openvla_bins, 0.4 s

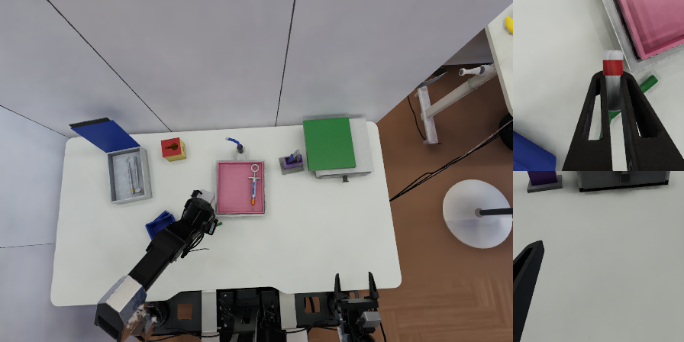R 294 320 798, -2 -97 23, 100 -1 6, 97. L -161 138 866, 15 -17 97, 92 37 -8, 11. Camera 960, -1 -20 -98

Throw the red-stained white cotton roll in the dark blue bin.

128 128 128 128 128 128 255 94 143 126 116 123 135 0
